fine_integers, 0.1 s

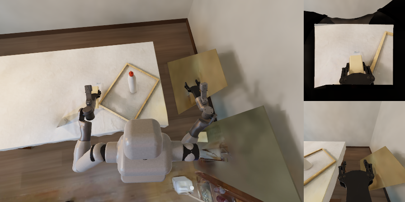R 469 -328 203, 94 24 -26, 25 -97 2, 72. L 446 378 57, 82 9 -56, 11 -99 0, 54. Camera -3 9 1218, 31 -6 -95, -1 -100 6
46898,-32823,20281,-23625,-3255,-18241,7240,44626,37773,5686,-27327,-1497,-14444,5401

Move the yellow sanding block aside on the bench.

46898,-32824,20281,-23625,-3255,-18241,7240,45346,40889,4978,-27542,-727,-14481,3228
